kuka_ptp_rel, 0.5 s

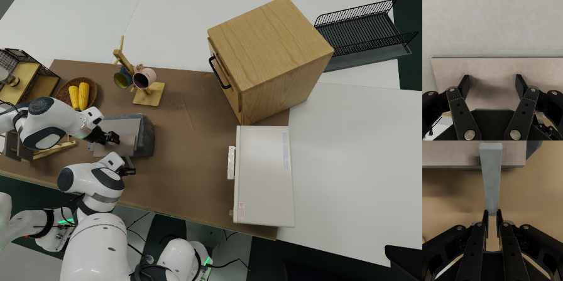R joints 77 -18 -31 -149 -31 141 60, 328 -61 82, 27 3 -96, 19 -98 2, 14. L joints -72 1 31 -119 -1 119 -49, 429 49 137, 0 -1 -100, 19 -98 1, 71. Camera 255 -583 921, 30 20 -93, 20 -97 -15

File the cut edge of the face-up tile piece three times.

R: PTP_REL {A1 -2.13, A2 -4.35, A3 -2.46, A4 -1.99, A5 0.10, A6 -2.75, A7 -4.62}
R: GRIP(0.0)
L: PTP_REL {A1 -0.03, A2 -0.08, A3 -0.03, A4 -0.09, A5 0.05, A6 0.02, A7 -0.08}
L: GRIP(70.4)
